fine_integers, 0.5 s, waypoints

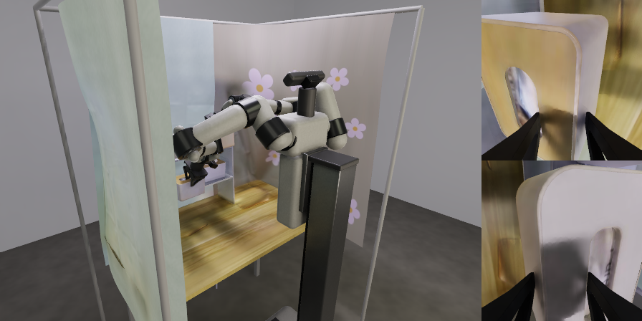R 484 7 439, 41 10 -91, 91 5 42, 45. L 425 217 262, 47 12 -88, -88 -3 -47, 39. Camera -629 809 795, 72 -60 -34, -64 -77 0
48417,712,43946,19414,20935,5251,4482,42473,21692,26234,-19579,18519,-3706,3944

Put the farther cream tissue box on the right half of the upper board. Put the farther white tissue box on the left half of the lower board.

53362,1167,44010,19698,20568,5391,3830,47250,21041,26455,-19370,18561,-3946,3220
